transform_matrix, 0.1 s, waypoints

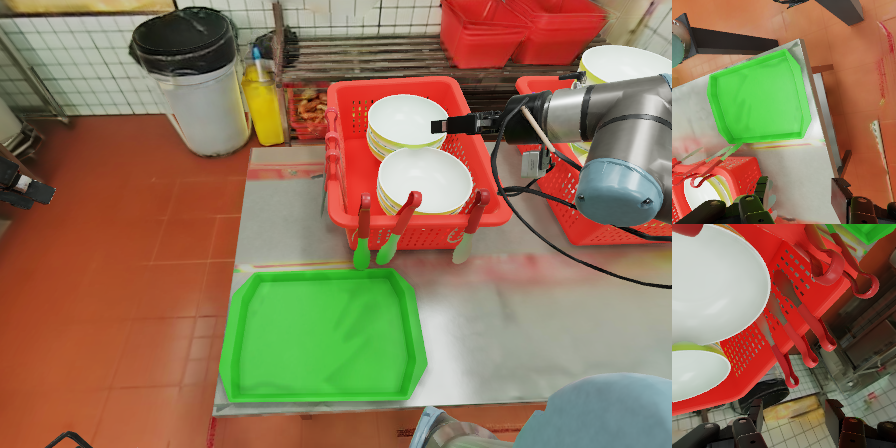R 577 -233 365, 57 66 -50, -53 75 39, 55. L 374 365 422, 14 -51 -85, 26 85 -47, 54. Camera 77 -17 745, 60 -2 -80, -3 -100 0
right matrix: -0.631 -0.532 0.565 0.577 -0.048 0.754 0.656 -0.233 -0.774 0.387 -0.501 0.365; gripper: 0.055
left matrix: -0.956 0.256 0.141 0.374 0.152 0.848 -0.509 0.365 -0.249 -0.465 -0.849 0.422; gripper: 0.054

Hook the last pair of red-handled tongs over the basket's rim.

right matrix: -0.630 -0.644 0.433 0.562 -0.132 0.639 0.757 -0.302 -0.765 0.420 -0.488 0.375; gripper: 0.056
left matrix: -0.956 0.259 0.138 0.373 0.156 0.846 -0.510 0.365 -0.249 -0.466 -0.849 0.422
